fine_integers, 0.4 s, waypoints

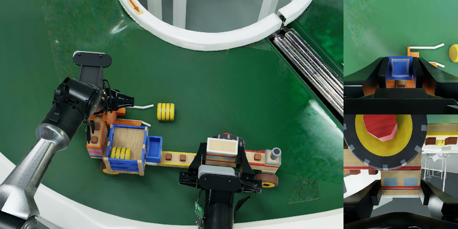R 376 -12 122, 98 9 -20, -9 100 1, 63. L 445 269 110, 46 7 -89, 10 -99 -2, 31. Camera 10 22 1019, 42 9 -90, 20 -98 0
37551,-1196,12152,-754,17698,698,6307,44533,26940,10988,-30044,-1479,-7385,3134

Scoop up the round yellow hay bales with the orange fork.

38386,-6388,11829,-803,17703,609,2182,44934,22167,11856,-30158,-1567,-7857,2864
